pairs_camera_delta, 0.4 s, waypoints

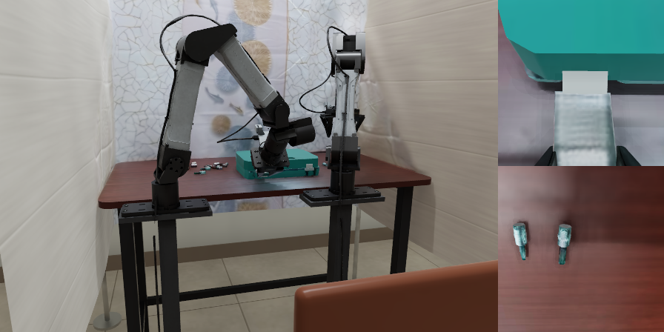R 333 -119 1336, -1 98 21, 97 -4 24, 97. L 44 20 1103, -18 53 83, 97 -6 25, 29. Camera 291, 0 -98 -21

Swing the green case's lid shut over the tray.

R: rotation rx=-0.1 ry=+0.0 rz=+0.1 grip=+1 | L: position x=-3 y=+3 z=-2 rotation rx=-1.6 ry=+0.0 rz=+0.7 grip=-14
